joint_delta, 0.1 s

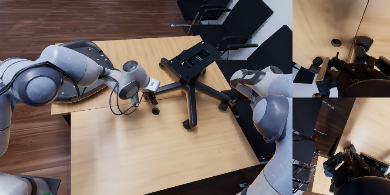R joints 0 29 -19 -112 22 142 -74, 608 -576 79, 9 5 -99, -65 76 -2, 14. L joints -7 48 -34 -102 17 165 22, 572 -97 60, 15 -44 -88, 90 42 -6, 88. Camera 13 -8 912, 54 -4 -84, 11 -99 12

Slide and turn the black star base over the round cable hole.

R487544540569520464447501 L486431516395481539421500
